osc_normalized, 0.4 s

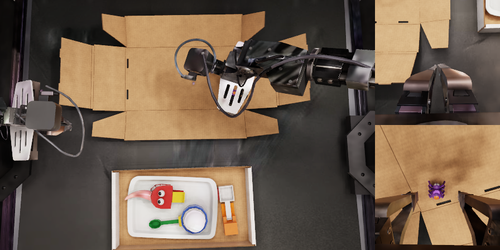R 154 -103 35, 1 1 -100, 95 -30 0, 52. L 64 270 85, 0 -43 -90, -100 0 0, 0. Camera -10 5 717, 12 0 -99, 0 -100 0

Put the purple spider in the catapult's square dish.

[0.004, 0.001, -0.054, 0.000, 0.000, 0.000, -0.54, 0.000, 0.000, 0.000, 0.000, 0.000, 0.000, 1.00]
